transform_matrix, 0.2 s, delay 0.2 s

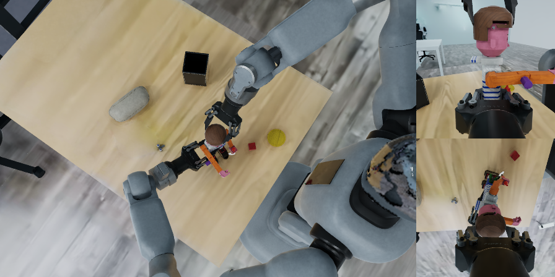R 389 37 296, 4 49 -87, -100 9 1, 67. L 391 35 155, -34 -90 -27, -93 36 1, 38. Camera 251 250 1356, 14 -18 -97, -82 -57 -1
right matrix: -0.083 -0.996 0.041 0.389 -0.866 0.093 0.492 0.037 -0.493 0.006 -0.870 0.296; gripper: 0.067
left matrix: -0.091 -0.935 -0.344 0.391 -0.256 0.356 -0.899 0.035 0.962 0.006 -0.272 0.155; gripper: 0.038

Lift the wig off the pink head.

right matrix: -0.080 -0.996 0.046 0.391 -0.866 0.092 0.491 0.036 -0.493 -0.001 -0.870 0.328; gripper: 0.061
left matrix: -0.091 -0.935 -0.344 0.391 -0.257 0.356 -0.899 0.035 0.962 0.007 -0.273 0.155; gripper: 0.000
